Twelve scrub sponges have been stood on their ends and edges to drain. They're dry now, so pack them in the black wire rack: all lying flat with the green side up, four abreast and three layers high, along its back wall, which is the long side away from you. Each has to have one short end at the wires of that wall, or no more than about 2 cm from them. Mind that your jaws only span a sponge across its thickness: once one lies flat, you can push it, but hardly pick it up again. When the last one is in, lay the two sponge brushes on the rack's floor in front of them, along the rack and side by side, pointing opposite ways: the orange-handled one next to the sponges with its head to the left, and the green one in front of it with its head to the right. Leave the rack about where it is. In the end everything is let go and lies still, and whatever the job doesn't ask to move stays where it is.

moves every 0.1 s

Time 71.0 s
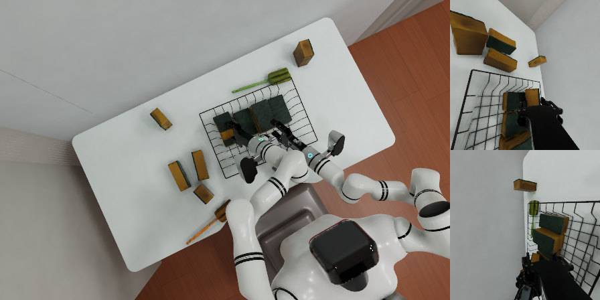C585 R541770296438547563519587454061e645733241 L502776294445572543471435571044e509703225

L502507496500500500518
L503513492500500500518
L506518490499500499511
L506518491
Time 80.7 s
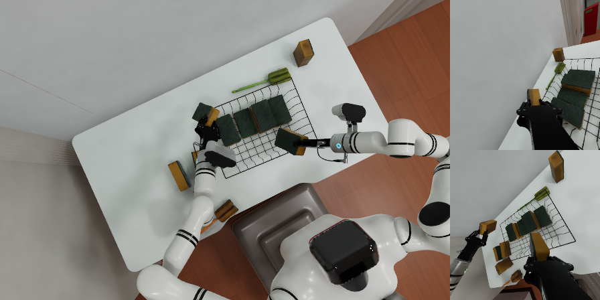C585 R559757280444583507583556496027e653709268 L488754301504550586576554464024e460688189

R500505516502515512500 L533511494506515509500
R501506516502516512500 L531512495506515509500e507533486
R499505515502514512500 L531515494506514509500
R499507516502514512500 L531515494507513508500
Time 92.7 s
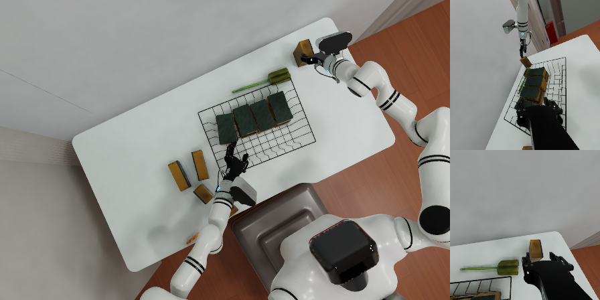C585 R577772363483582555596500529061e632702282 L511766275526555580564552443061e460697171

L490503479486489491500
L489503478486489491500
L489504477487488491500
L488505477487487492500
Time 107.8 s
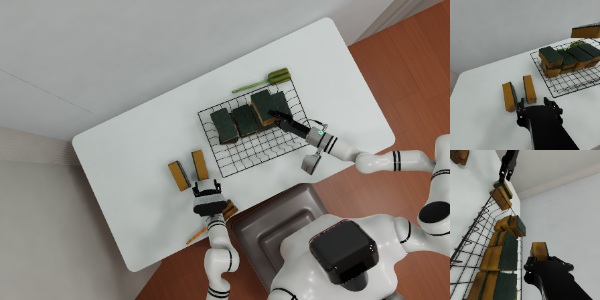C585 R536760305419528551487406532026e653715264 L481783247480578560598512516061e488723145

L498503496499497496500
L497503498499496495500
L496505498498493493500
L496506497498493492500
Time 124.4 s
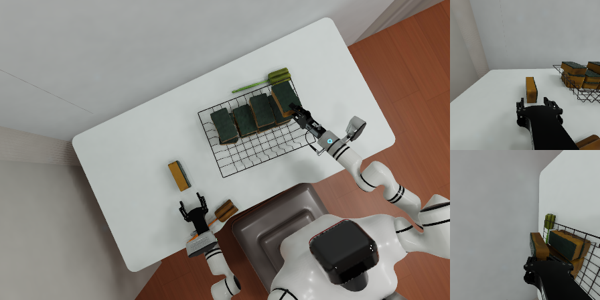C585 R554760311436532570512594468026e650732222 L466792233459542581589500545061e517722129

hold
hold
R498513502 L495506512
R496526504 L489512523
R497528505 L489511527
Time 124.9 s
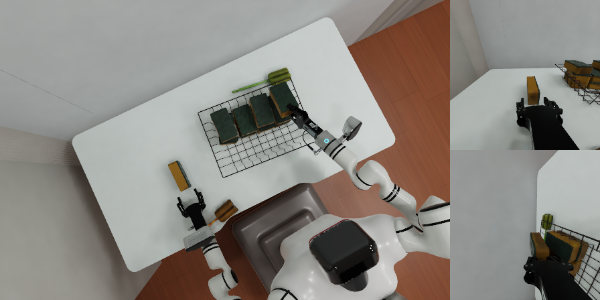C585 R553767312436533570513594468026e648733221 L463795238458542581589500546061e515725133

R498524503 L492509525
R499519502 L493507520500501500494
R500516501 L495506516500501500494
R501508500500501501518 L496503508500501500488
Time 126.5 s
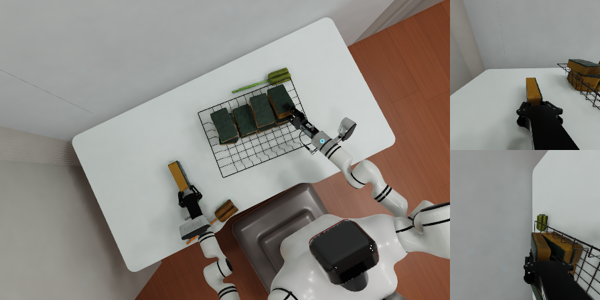C585 R553774312436532570512594468046e643735217 L460798245459542581589500545025e511729140

R505507487500500500519 L500500500500500500504
R508506482500500500512
R508501480
R506486486 L505486504502499492500
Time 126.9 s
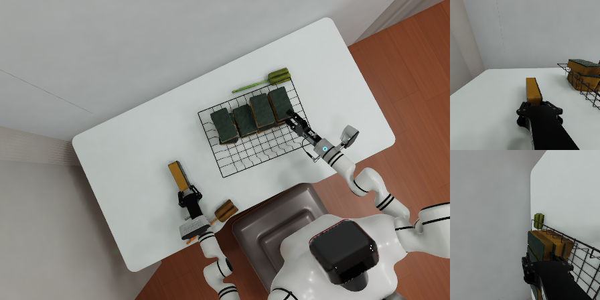C585 R555774306436532570512594469061e644733211 L461797246460543581589497545026e511729139

R504474494 L510473509504498484500
R503466498 L514468513505498482500
R502463498 L519471515504498482500
R500477498 L522473518503498484500
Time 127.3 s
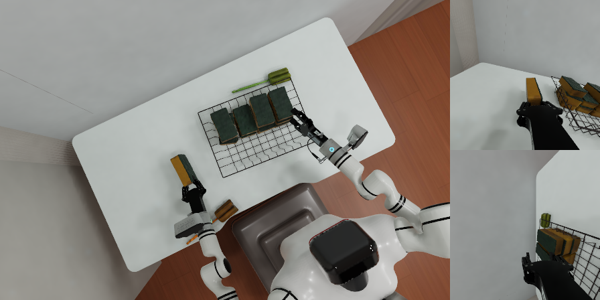C585 R556761305436531570512594469061e650731213 L467784252469546583584473547026e512727137

R499494499 L523477519503498485500
R500502499 L520482516503499487500
L519482517504499488500
L521480519504498487500
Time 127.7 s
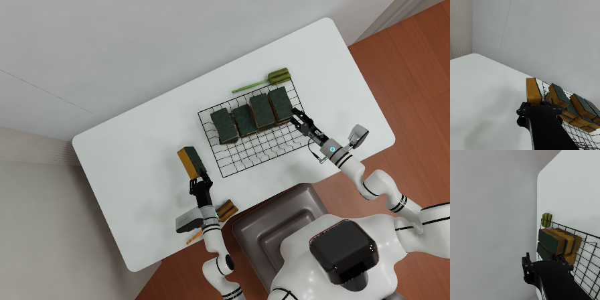C585 R556760305436532570512594469061e651731214 L475776259476548584576455547026e518730140

L521480520503498487500
L521481520503499487500
L524480522504499487500e498505512
L522481520504499488500e494504510
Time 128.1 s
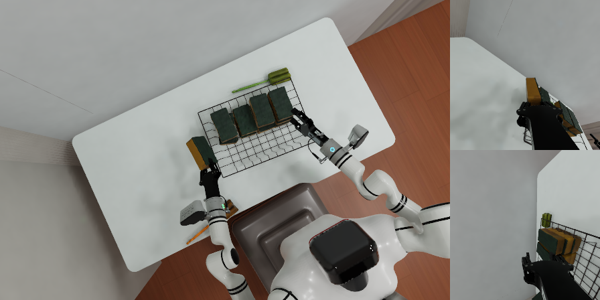C585 R556760304436532570512594469061e651730214 L484768267483548586563438547026e521733147

L520482519503500490500
L522483521503499488500
L522483521504499488500
L522484521504498487500e494504513
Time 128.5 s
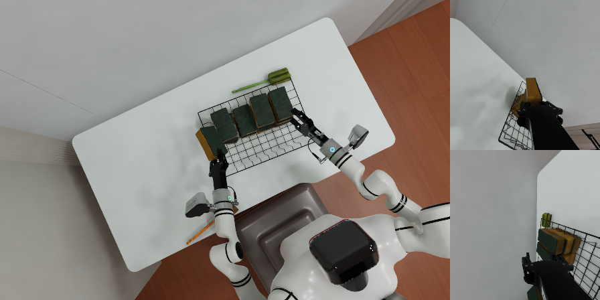C585 R556760304436532570512594469061e651730214 L493762274489546588550426545026e522735154

L524484522504498486500e487503512
L520486518503500491500
L519488518503500490500
L524487522504499486500e487502514
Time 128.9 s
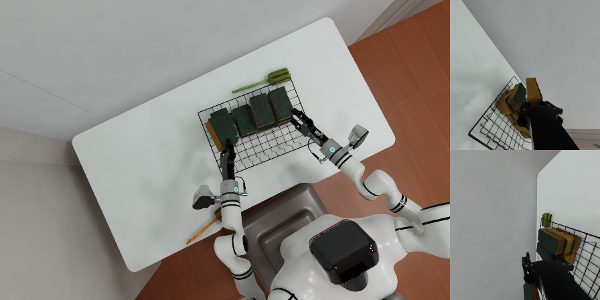C585 R556760304436532570512594469061e651730214 L502757282496544590533416542026e519736158

L521489518503500490500
L518491518503500490500
L522493522504498484500
L518494516504499490500
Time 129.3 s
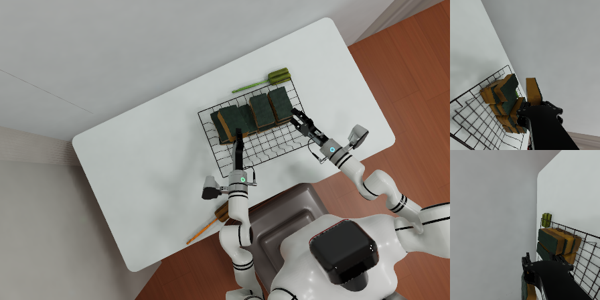C585 R556760304436532570512594469061e651730214 L510754290502540592515409539026e516737163

L515498513503499492500
L514502514503499488500e492500506
L515501514503500489500
L509505509503499492500
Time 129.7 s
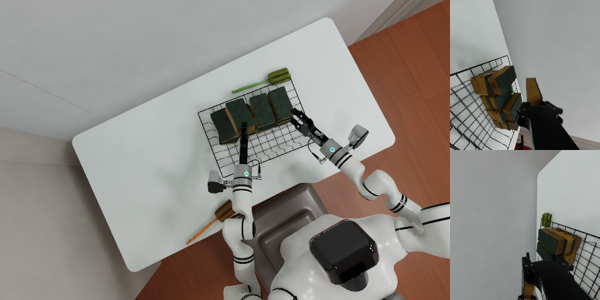C585 R556760304436532570512594469061e651730214 L515754295506535593501406535026e514737165

L507508506503499493500
L503509503501499494500e485498498
L502507502501499496500e482498499
L500506502501500499500
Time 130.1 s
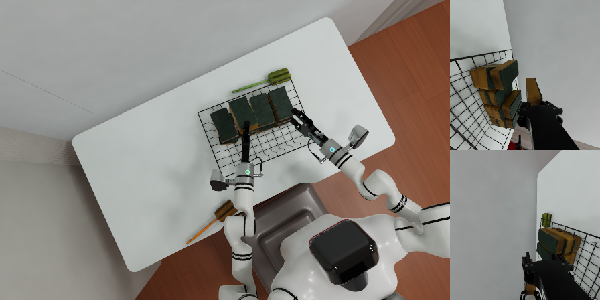C585 R556760304436532570512594469061e651730214 L517757296507533594492406533026e511736165

Re503499505 L501507502501500497500
Re503499505 L503506503501500496500
L503505502501500497500
L502502501
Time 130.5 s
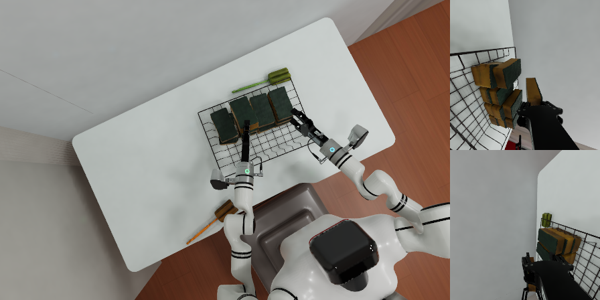C585 R556760304436532570513594469061e652730215 L518760297508531595488406532026e509736165

Le494499500
Le494499500
hold
hold
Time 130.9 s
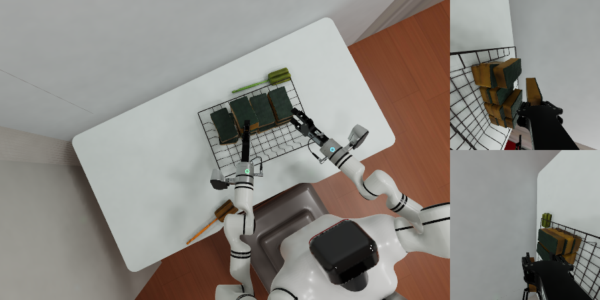C585 R556760304436532570512594469061e652730216 L518760297508531595488406532026e508736165

hold
hold
R511501509493501497500 L499511502
R523501518487502495500 L499522504
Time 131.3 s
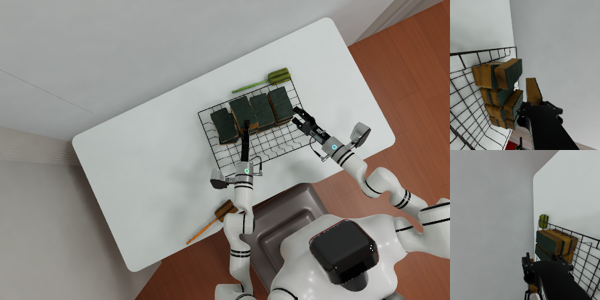C585 R559761307438538568513591461061e656728222 L518763298508531595488406532026e508736166

R521497518491500495500 L499521504
R519501519492500495500 L500513503
R521506524490501495500 L501512502
R523505528490500494500 L500514501
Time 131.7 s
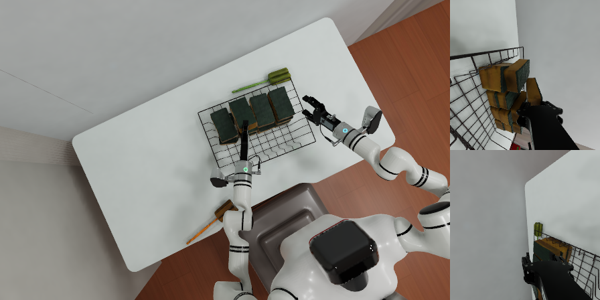C585 R568763315442552562518583447061e664718242 L517770299508531595488406532026e507736167

R517503520494500496500 L500509501
R515504523494500496500e505475529 L501507501
R515510526489501495500 L501508501
R518509533489502494500 L501510501
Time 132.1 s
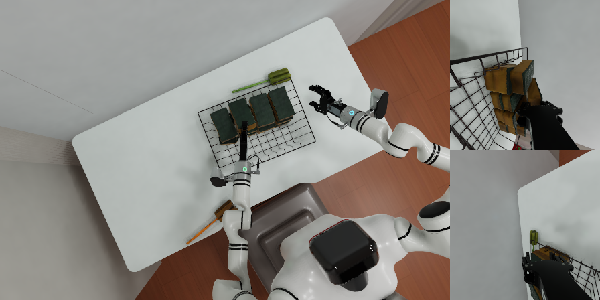C585 R575767324446564554522573435061e667706257 L517774299508531595488406532026e506736168

R510503521494500497500 L501505501
R505505522494501497500 L502501501500500499519
R503514526489501495500 L502499501500501499519
R502510531490501496500 L501499500500501500513
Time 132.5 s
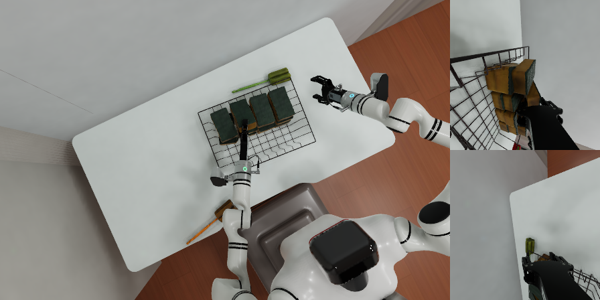C585 R578773333451575545526562426061e661695270 L518774299509531595488406532042e506736169

R490508529492502498500
R483516525491502497500
R476519521490501497500
R482510512494501499500
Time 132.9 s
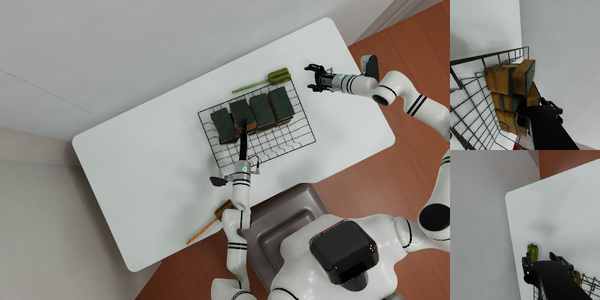C585 R574779343456582537527551418061e648693280 L517774299509531595488406532044e506736168

R479512506 L502502496500500500519
R478522507 L504504492500500500519
R473526507 L504505490500500500511
R478518503 L502503493
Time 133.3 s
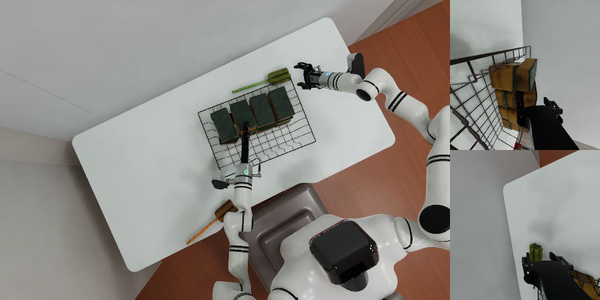C585 R566787347457582536527550418061e638698282 L519776296509531595488406532061e507736166

R488508499 L503500489
R496502499 L506498483
L507495478
L506492476
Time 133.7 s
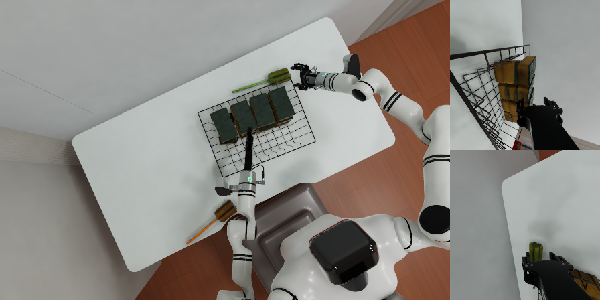C585 R564788347456582536527550418061e636700282 L522773290510530595488406531061e509735160

L502493479493501502494
L497498481486503504494
L492497483484505505488e469494503
L490499483484506506488e456492511
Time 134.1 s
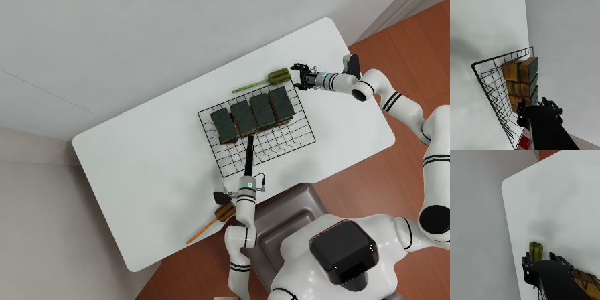C585 R564788347456582536527550418061e636700282 L521771282512548587493413549050e504734157

L484500483485507509488
L484501483484506507488
L483503485484506506488
L485502488486506506488
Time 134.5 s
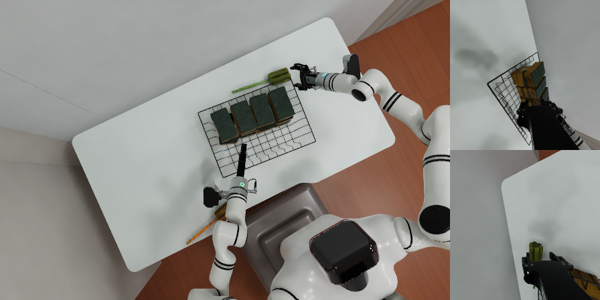C585 R564788347456582536527550418061e636700282 L514772275513567573505426567033e488729165

L489502491491504505488
L492502494492504504488
L491505494490504503488
L491503496492503503488
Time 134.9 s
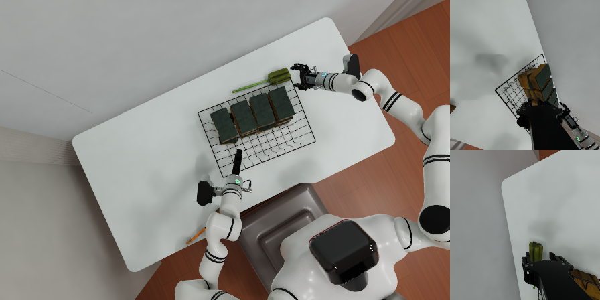C585 R564788347456582536527550418061e636700282 L511774273514577563513436576017e481724173

L493502496494502503490
L494504497492503503492
L494506499491503503494
L495505500491504504495
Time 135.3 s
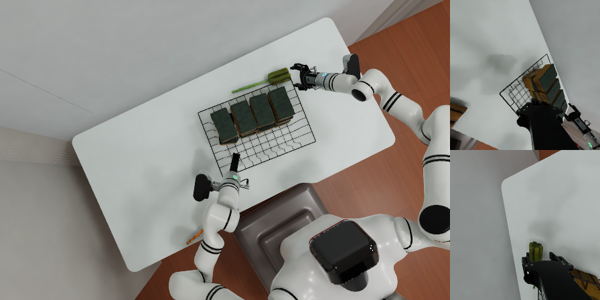C585 R564788347456582536527550418061e636700282 L509776271513584553518446582001e477721181

L497504499493503503500
L498500501497501502500
hold
hold
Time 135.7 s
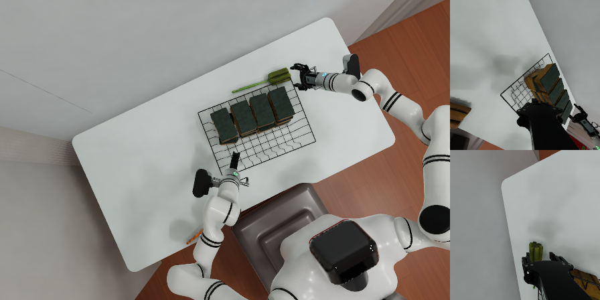C585 R564788347456582536527550418061e636700282 L508776271512586549521450584000e477719185

L499500500500500500504
hold
L501514505
L502528511
L504520507
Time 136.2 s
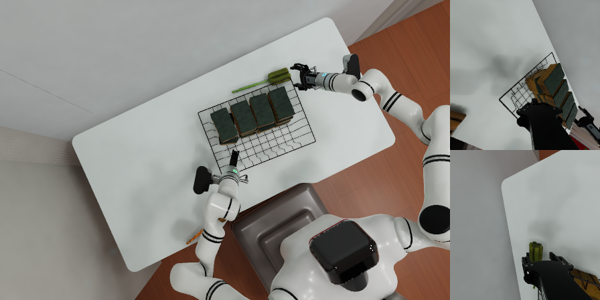C585 R564788347456582536527550418061e636700282 L508783274511587549521450584000e479720185

L504516508
L503522512
L503519512
L502511513
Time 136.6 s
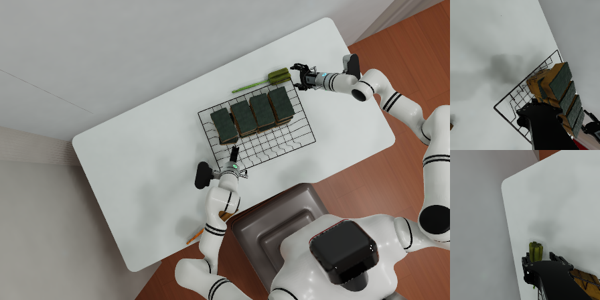C585 R564788347456582536527550418061e636700282 L508790278511587548521450584000e481722187

L500504513
L499500512
L498499511
L498499510
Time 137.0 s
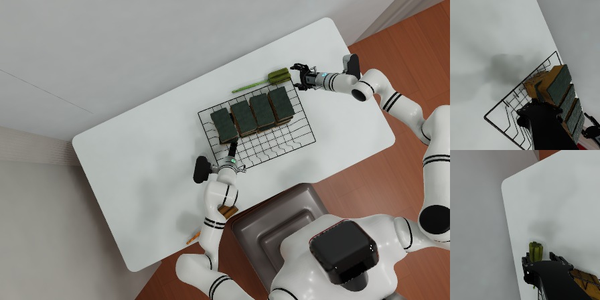C585 R564788347456582536527550418061e636700282 L507791282511587549521450584000e482721190

L503494500
L507488491
L504481488
L501475490
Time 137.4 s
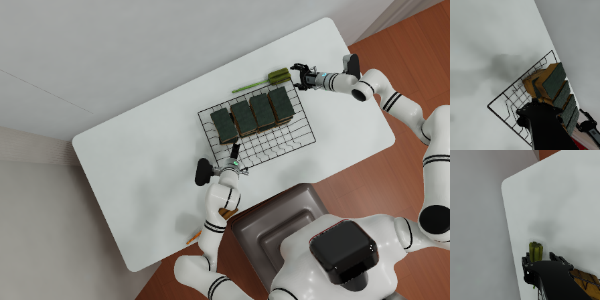C585 R564788347456582536527550418061e636700282 L509785279512586549520450584000e481720190

L500483496
L499496499
hold
hold
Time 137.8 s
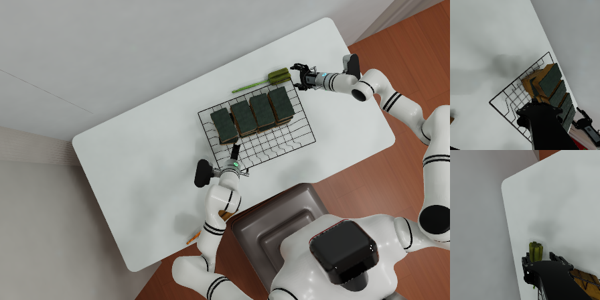C585 R564788347456582536527550418061e636700282 L509782279512586549521450584000e480720190

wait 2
L500511499
L501519499
L502517498
L501512503
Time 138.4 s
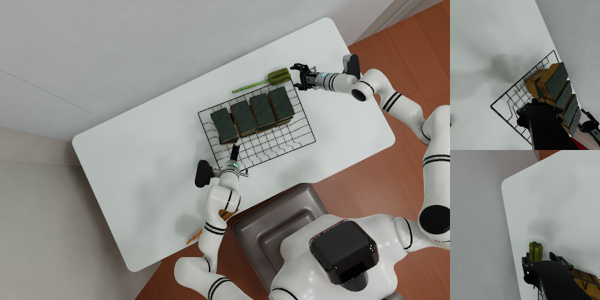C585 R564788347456582536527550418061e636700282 L508788279512587549521450584000e481721189

L500512505
L500509504
L501503506
L500500507
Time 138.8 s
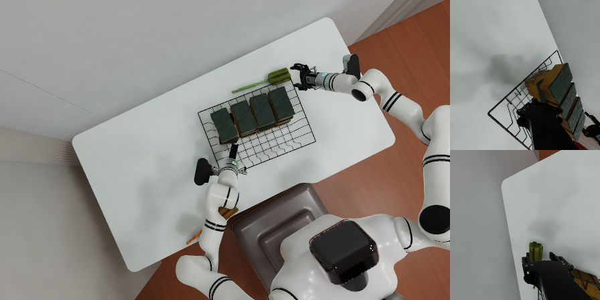C585 R564788347456582536527550418061e636700282 L508791280511587549521450584000e482722190

L500499508
L500499508
L500499508
L500499508
